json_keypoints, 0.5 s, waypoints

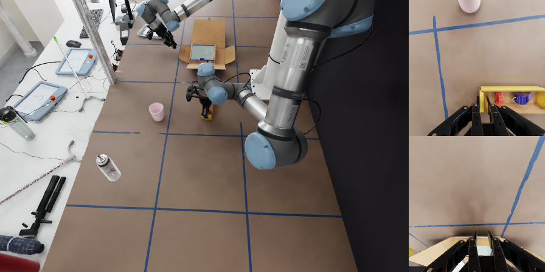R 629 -315 55, -57 1 -82, -3 -100 0, 30. L 393 283 32, 0 0 -100, -13 -99 0, 19. Camera 372 1111 1020, 2 -57 -82, -100 -3 -1
{"right": {"points": [698.1, -316.1, 153.6, 630.0, -289.5, 55.1, 628.7, -339.8, 55.3]}, "left": {"points": [393.6, 282.9, 152.4, 390.7, 263.2, 32.4, 395.7, 302.0, 32.3]}}

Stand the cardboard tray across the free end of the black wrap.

{"right": {"points": [698.0, -316.3, 153.5, 629.9, -289.3, 55.0, 628.6, -340.3, 55.2]}, "left": {"points": [393.7, 282.9, 146.3, 390.8, 263.3, 26.3, 395.9, 302.0, 26.2]}}
